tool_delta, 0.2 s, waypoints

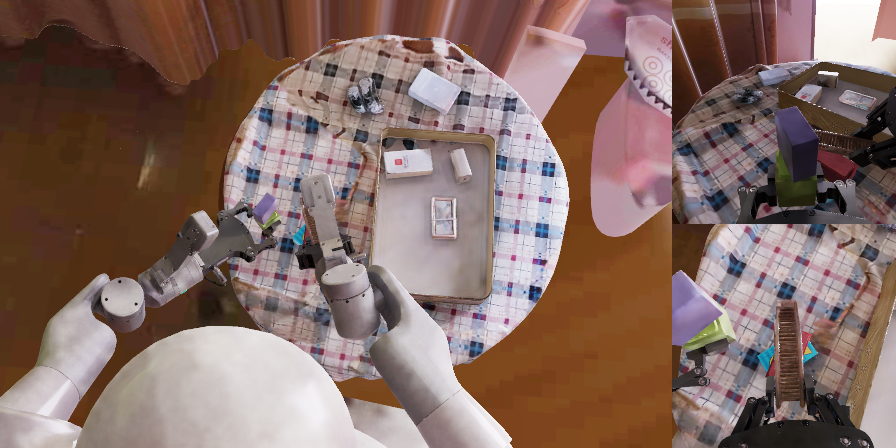R -22 1201 334, -18 82 55, 95 0 31, 26. L -110 1192 369, 76 24 60, 62 0 -79, 32. Camera 1295, 0 96 29, 100 0 0

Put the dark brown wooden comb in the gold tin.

R500500500500500500493 L500500500500500500493
